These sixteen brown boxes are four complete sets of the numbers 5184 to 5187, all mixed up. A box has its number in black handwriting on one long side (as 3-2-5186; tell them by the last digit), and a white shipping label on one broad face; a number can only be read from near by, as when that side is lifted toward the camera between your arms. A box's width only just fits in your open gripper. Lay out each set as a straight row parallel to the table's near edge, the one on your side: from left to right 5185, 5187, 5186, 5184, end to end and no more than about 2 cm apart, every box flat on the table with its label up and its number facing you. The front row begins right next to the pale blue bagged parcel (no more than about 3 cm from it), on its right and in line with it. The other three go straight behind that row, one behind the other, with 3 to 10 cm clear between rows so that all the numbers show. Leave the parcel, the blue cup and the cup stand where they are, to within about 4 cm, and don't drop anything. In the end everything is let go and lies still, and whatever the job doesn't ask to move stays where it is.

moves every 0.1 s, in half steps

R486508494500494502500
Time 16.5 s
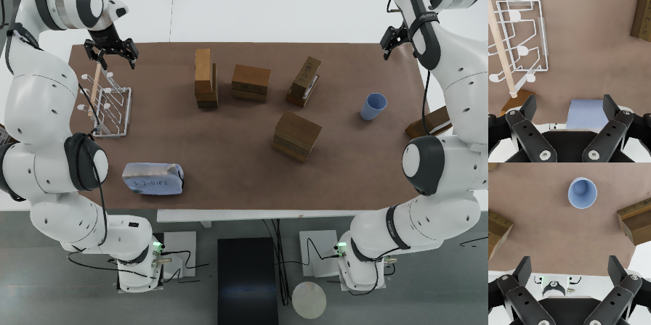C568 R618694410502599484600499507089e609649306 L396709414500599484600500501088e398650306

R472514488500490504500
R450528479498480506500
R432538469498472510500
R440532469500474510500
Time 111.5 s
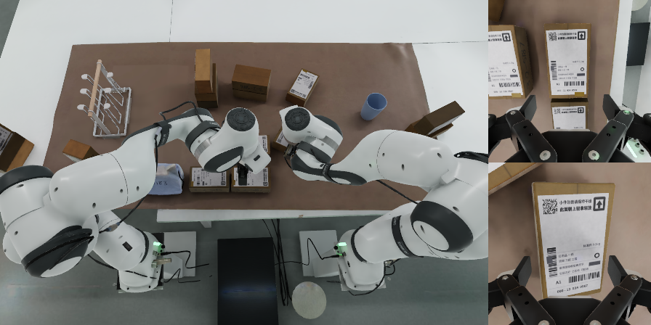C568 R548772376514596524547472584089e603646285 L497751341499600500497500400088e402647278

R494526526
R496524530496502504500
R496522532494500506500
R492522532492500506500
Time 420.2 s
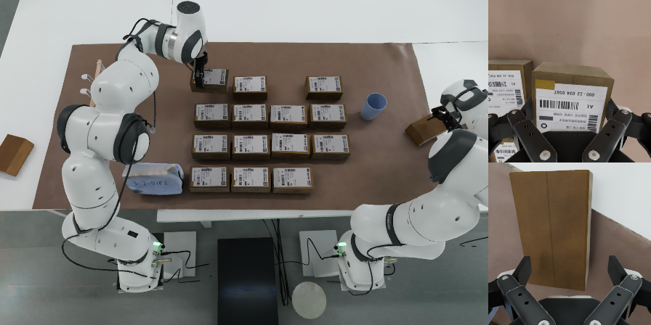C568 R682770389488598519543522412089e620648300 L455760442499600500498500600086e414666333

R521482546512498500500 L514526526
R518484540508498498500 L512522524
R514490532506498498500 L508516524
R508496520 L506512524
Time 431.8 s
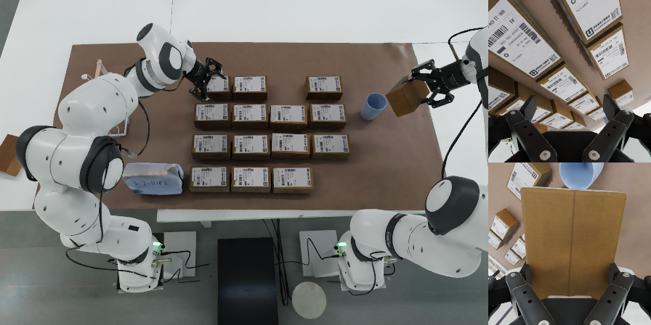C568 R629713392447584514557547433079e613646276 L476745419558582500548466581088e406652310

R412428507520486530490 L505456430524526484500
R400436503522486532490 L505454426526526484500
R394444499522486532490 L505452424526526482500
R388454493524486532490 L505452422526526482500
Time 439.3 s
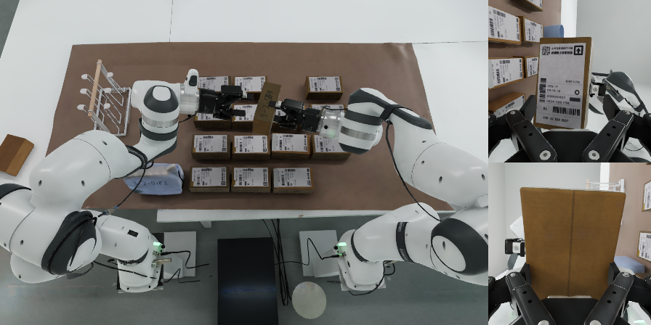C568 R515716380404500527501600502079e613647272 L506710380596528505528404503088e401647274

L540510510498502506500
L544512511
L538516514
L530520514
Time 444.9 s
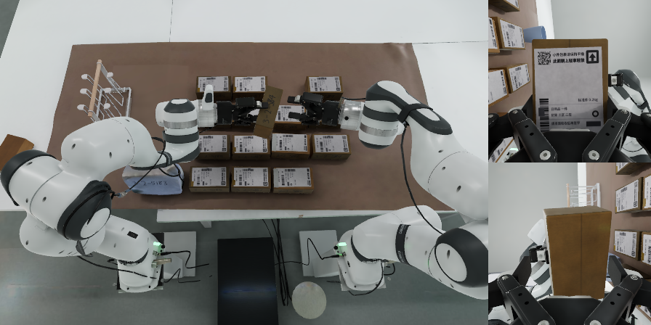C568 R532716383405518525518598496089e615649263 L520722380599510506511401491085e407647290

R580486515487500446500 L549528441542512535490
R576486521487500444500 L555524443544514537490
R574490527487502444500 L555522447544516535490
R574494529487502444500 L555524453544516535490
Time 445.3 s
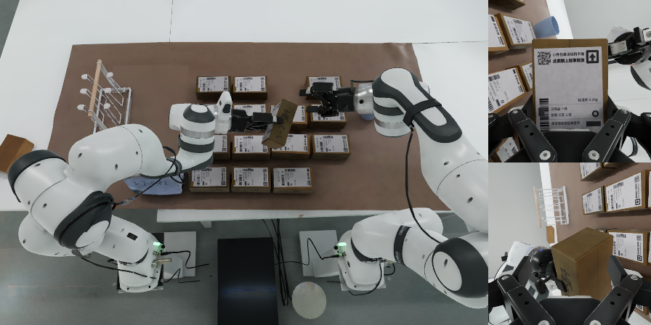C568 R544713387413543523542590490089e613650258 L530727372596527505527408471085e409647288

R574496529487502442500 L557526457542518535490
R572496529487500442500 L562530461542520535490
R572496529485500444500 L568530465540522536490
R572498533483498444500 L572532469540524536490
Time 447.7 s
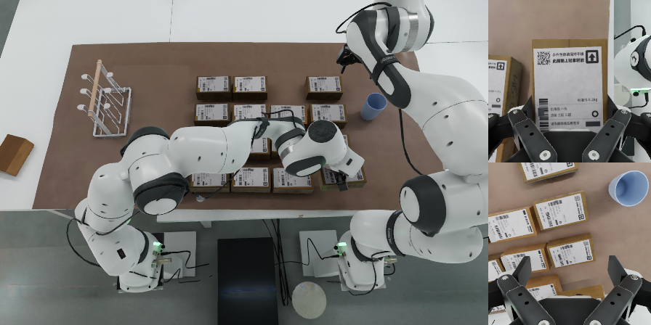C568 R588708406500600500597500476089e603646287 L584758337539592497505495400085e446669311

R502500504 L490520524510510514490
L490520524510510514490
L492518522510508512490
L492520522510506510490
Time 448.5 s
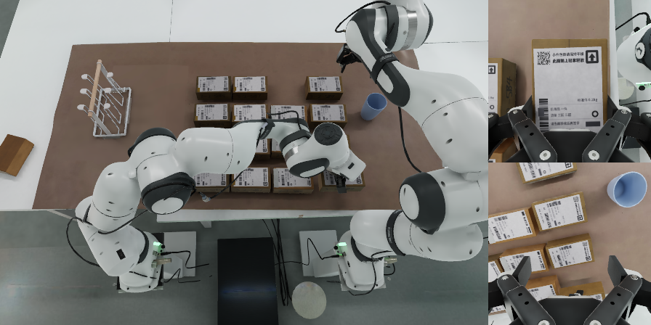C568 R589708407500600500597500476089e603646288 L585763337535594496499497400085e449672312

L486502526508502508490
L486502526508500508490
L486502524508500508490
L490500520506500506490
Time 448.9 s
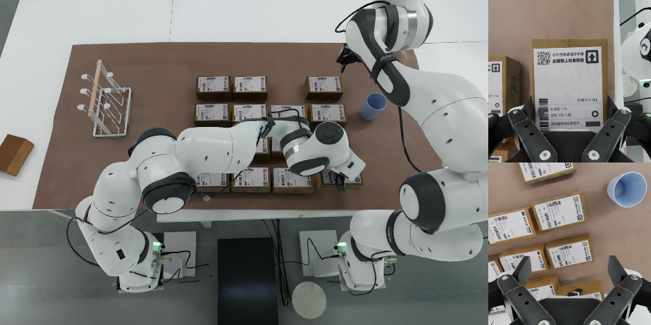C568 R589708407500600500597500476089e603646288 L583763339533594498498499400085e449672313

L494500512
L498500504
hold
hold
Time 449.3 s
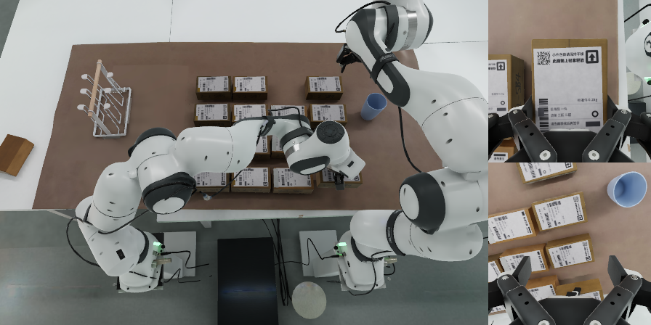C568 R589708407500600500597500476089e603646288 L583763340532595500497500400085e449672313

hold
hold
hold
hold
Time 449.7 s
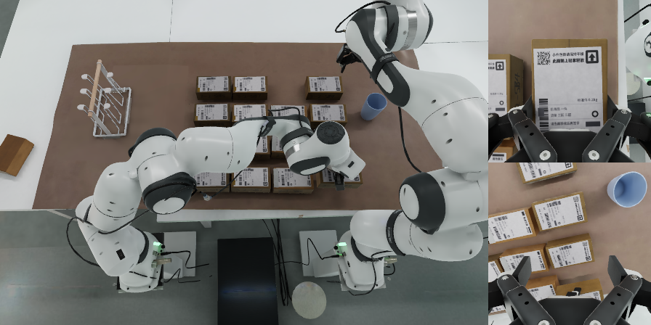C568 R589708407500600500597500476089e603646288 L583763340532595499498500400085e449672313

L502500502498500502490
L502500502498500506490
L504512500
L504524500
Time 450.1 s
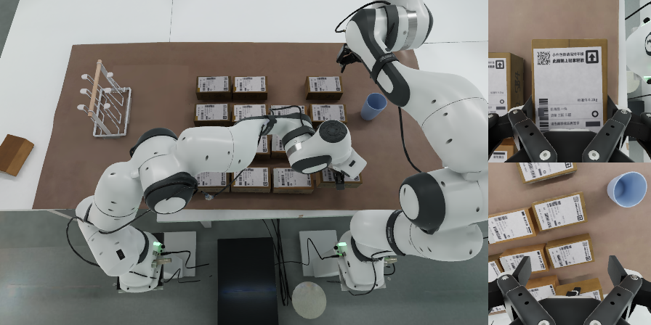C568 R589708407500600500597500476089e603646288 L583763340529596499498499400085e450673313

L504540498
L504548500
L504550500
L506548500
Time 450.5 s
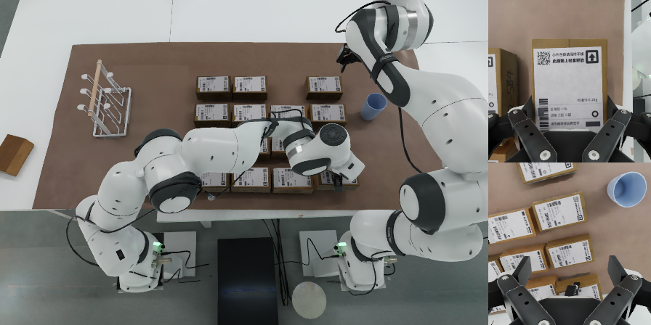C568 R588708407500600500597500476089e603646288 L583770340527596498498499400085e452676314

L506534500
L504530500
L504524500
L502522500
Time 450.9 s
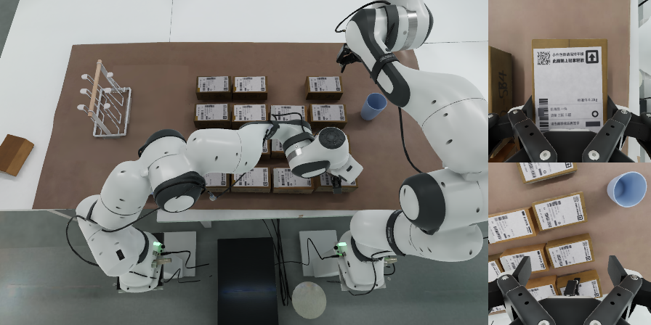C568 R588708407500600500597500476089e603646288 L583775340527596498498499400085e454678315

L502520500
L502520498
L500516498
L500514498
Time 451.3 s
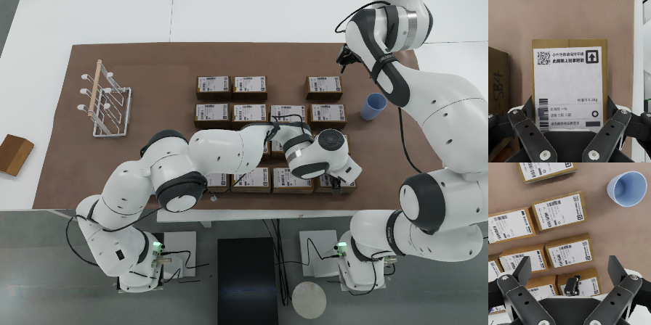C568 R588708406500600500597499476089e603646288 L583778340528596498498499400085e454679315

L500514498
L498512500
L498512500
L498508500
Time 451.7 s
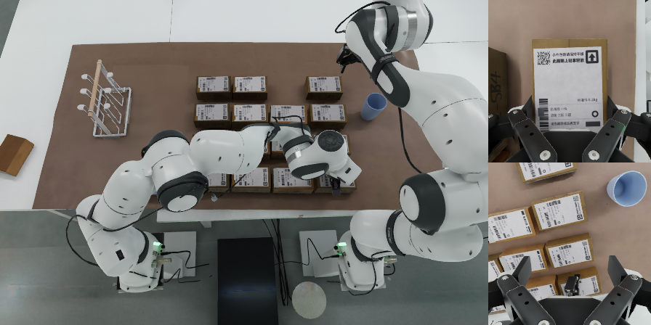C568 R588708406501600500597499476089e602646288 L584779340528596498498499400085e455680315

L498508498
L498506498
L498506498
L498506498
L498506498
L496506498
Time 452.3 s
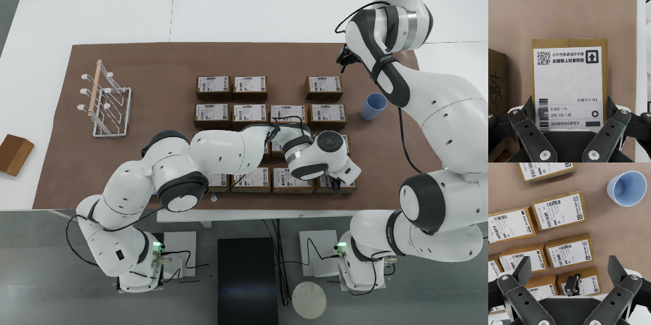C568 R588708406501600500597499476089e602646288 L584780341529596499498499400085e455680315

L494504498
L492502498
L492502498
L492500498
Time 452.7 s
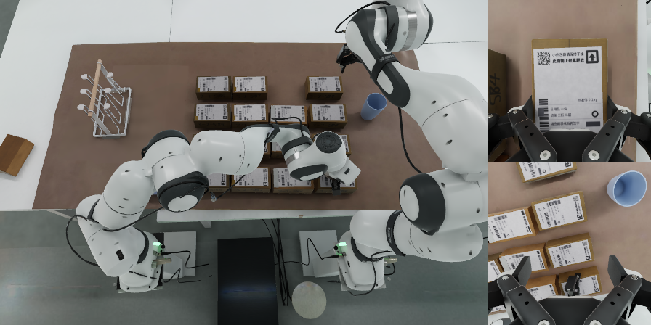C568 R588708406501600500597499476089e602646288 L584780340530595499498499400085e455680315

L492500498
L492500498
L492500498
L492500498
L492498498
L494498498
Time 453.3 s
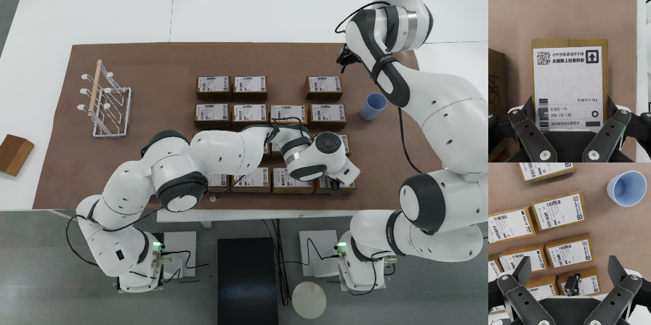C568 R588708406501600500597499476089e602646288 L584780340530596499498499400085e455679315

L496498500
hold
hold
hold
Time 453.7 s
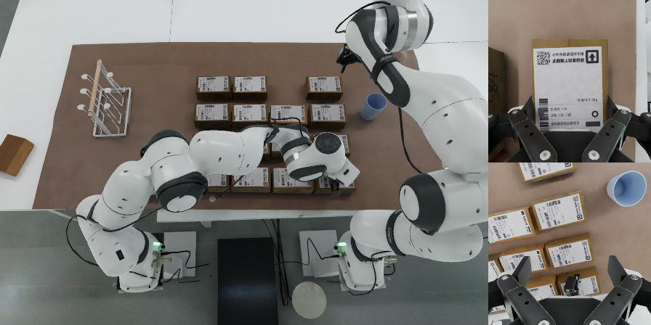C568 R589708406501600500597499476089e603646288 L583780340529596499498499400085e454679315

L498498500500500500514
hold
L496490496
L496482494
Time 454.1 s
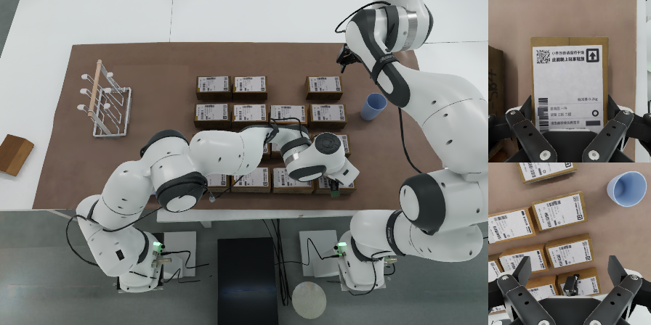C568 R588708406501600500597499476089e603646288 L583781340529596499498499400088e454679315

L492460494500498498500
L488442496498496498500
L478416498496490498500
L468398498492484500500
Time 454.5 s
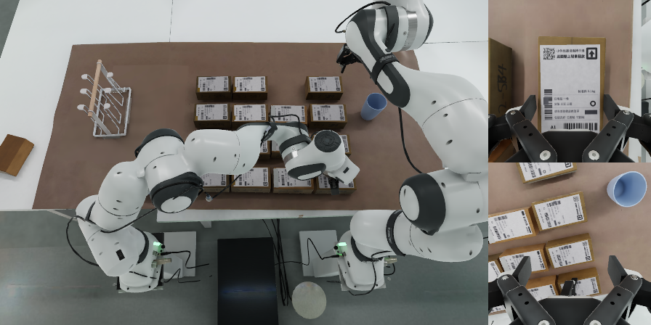C568 R589708406500600500597499476089e603646288 L581774341528596500501500400088e451675314

L460378496488474498500
L454368495484466498500
L448360493482458498500
L444358493480452498500
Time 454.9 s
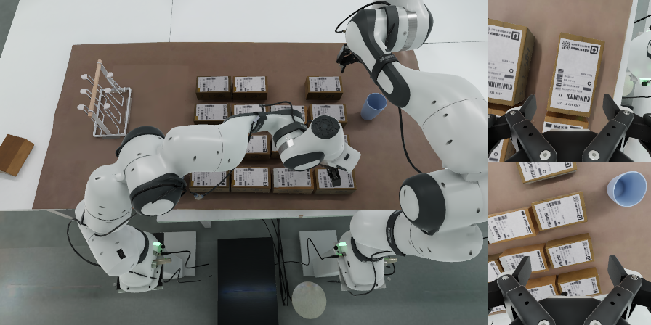C568 R589708406500600500597499476089e603646288 L574755342528596500520495402088e443666310

L436366493480450498500
L430376495480450496500
L422404497480452496500
L418428497482456496500
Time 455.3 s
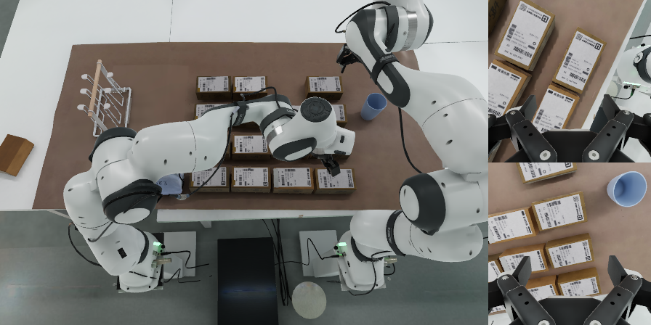C568 R589708406500600500597499476089e603646288 L563738343527596500545487411088e432657304

L428452497484464496500
L424470497484466496500
L420480495484466496500
L416484497486466496500
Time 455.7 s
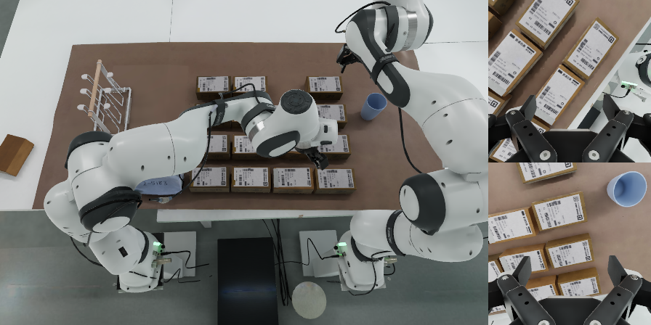C568 R589708406500600500597499476089e603646288 L550734345526597499561483423088e423652298

L412486497486466496500
L410484497488466494500
L410484497488466494500
L440484495490476492500
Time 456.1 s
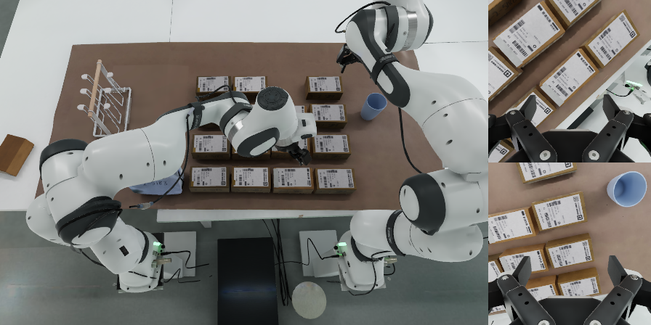C568 R589708406500600500597499476089e603646288 L535734346525597498574480436088e414649292

L442482495492476492500
L440484495490474492500
L430484497490470492500
L448484497492478492500
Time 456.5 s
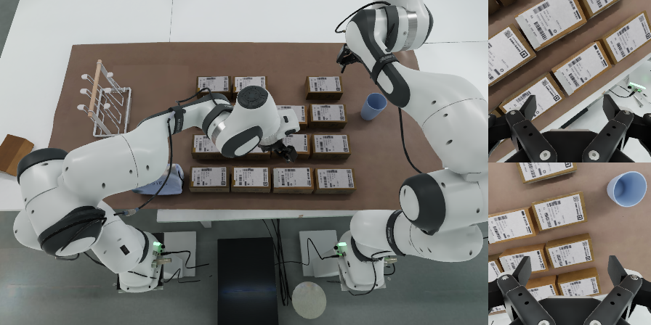C568 R589708406500600500597499476089e603646288 L524735347525597498582478448088e407647287

L444480497492478492500
L438480495490474492500
L428480497488470492500
L448480495492478492500
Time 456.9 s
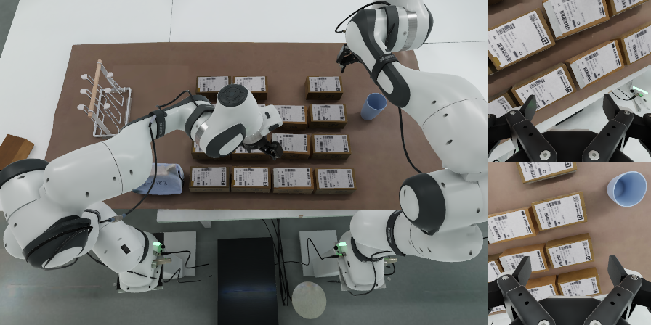C568 R589708406500600500597499476089e603646288 L512735348525597498589476461088e401647281

L444478495492478492500
L440478495492474492500
L428478497490470494500
L450478497492478492500
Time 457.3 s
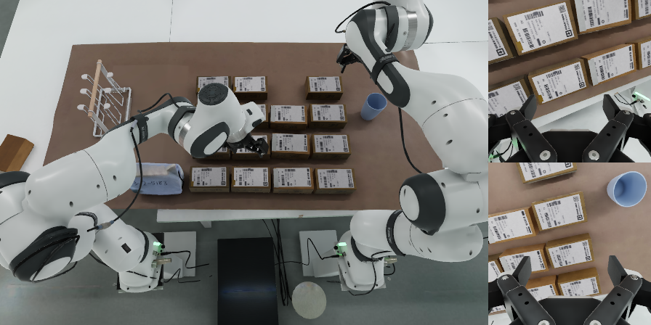C568 R589708406500600500597499476089e603646288 L501735349524597497594476475088e395647275

L446476497492478492500
L442476497492476492500
L430478499490470492500
L452476499494478492500
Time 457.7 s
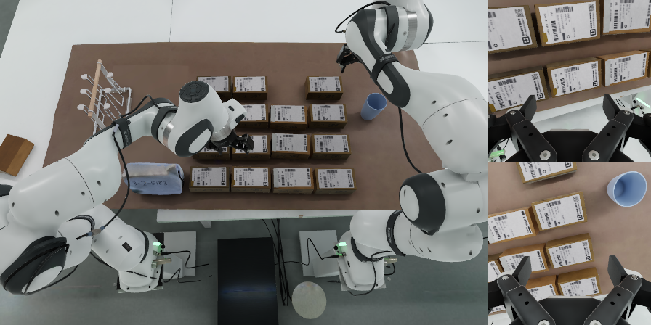C568 R589708406500600500597499476089e603646288 L489735350524597497596476489088e390648269

L448474497494478492500
L444474497494474492500
L432476499492470492500
L454474499494478490500
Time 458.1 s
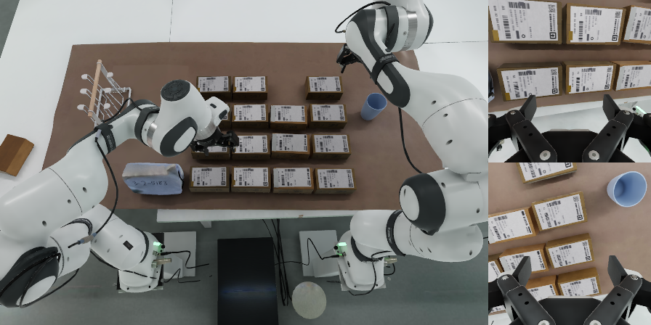C568 R589708406500600500597499476089e603646288 L478735351523597496597477504088e386650263

L450474499494478490500
L446474499494476490500
L432474503492470492500
L454474503496478492500
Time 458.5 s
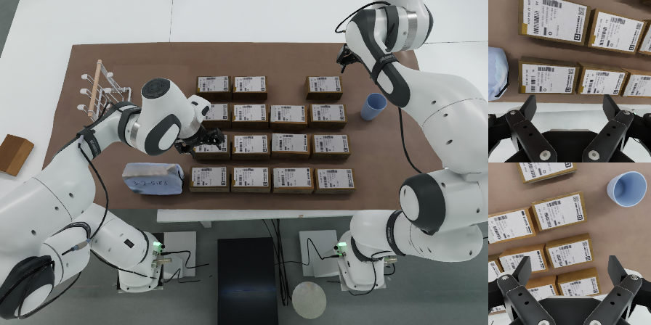C568 R589708406500600500597499476089e603646288 L467735351524597495596477518088e383652257

L450474503496478492500
L444474503496474492500
L430474507494470494500
L450474507498478494500
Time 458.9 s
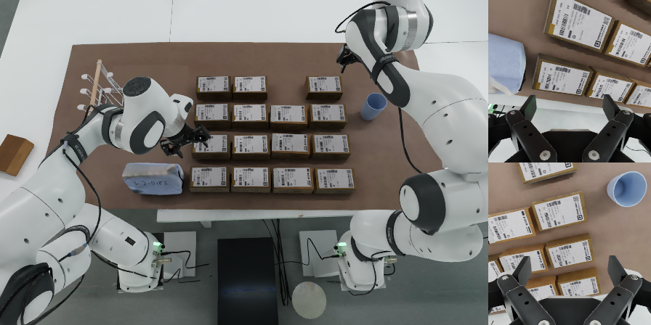C568 R589708406500600500597499476089e603646288 L456735352525597494592478533088e382655251

L444472509498478494500
L438474509498476496500
L430474511498474496500
L442476513500478498500
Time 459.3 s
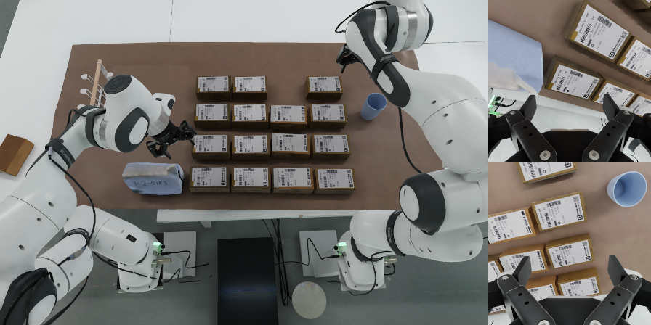C568 R588708406500600500597499476089e603646288 L446735352526596493587480546088e382657247

L450476511502482498500
L458476511502484498500
L462476510502486498500
L466474510502488498500
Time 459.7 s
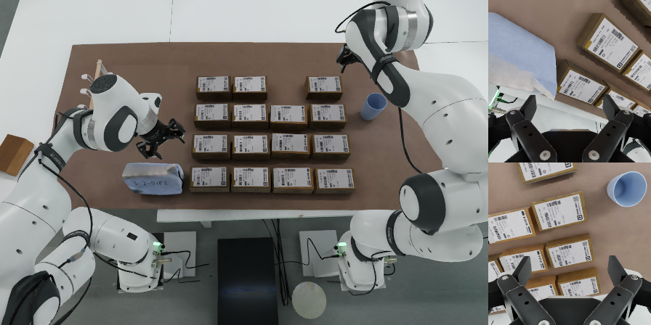C568 R588708406500600500597499476089e603646288 L438735353527596493582481554088e383658244

L472474510504490498500
L478474510504492500500
L482476510504494500500
L482476510504494500500
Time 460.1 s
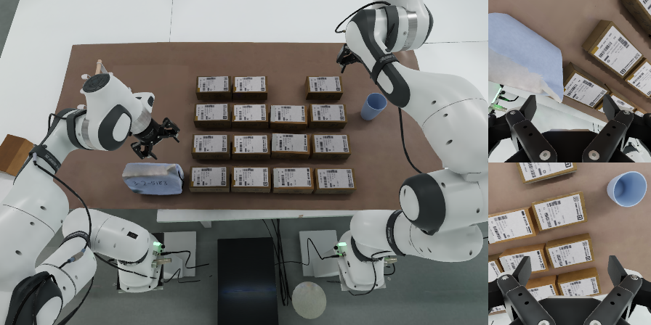C568 R588708406500600500597499476089e603646288 L434735353526596493579483559088e384659243

L482476510506494498500
L482474510506496498500
L488474508506498498500
L494474508506500498500
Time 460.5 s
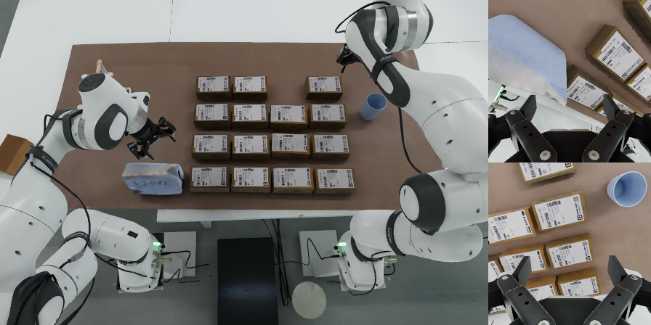C568 R588708406500600500597499476089e603646288 L432735353527596493577483562088e384659242

L500474508508500498500
L502476508508502498500
L502476508508502498500
L502476510508502498500
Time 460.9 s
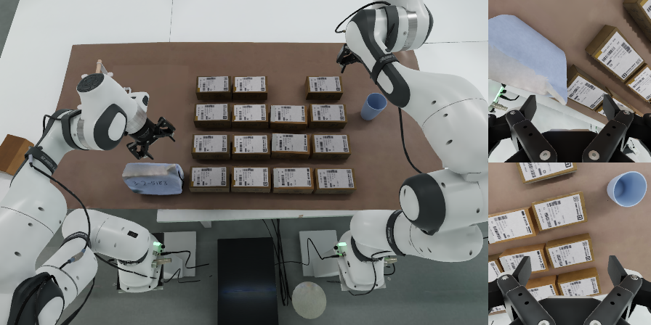C568 R588708406500600500597499476089e603646288 L432735353527596493577483562088e384659242

L502476510506502498500
L502482508
L502488508
L502494506
